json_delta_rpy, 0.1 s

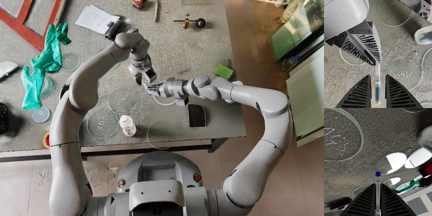R 553 26 127, 28 72 -64, -76 57 30, 9. L 580 52 174, 0 0 -100, -57 82 0, 33. Camera 27 -13 1366, 32 -1 -95, -5 -100 0

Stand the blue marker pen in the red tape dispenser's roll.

{"right": {"grip": 0.06}, "left": {"position": {"x": -0.6, "y": 0.6, "z": -7.2}, "rotation": {"roll": 0.1, "pitch": 0.0, "yaw": 0.2}, "grip": 0.23}}
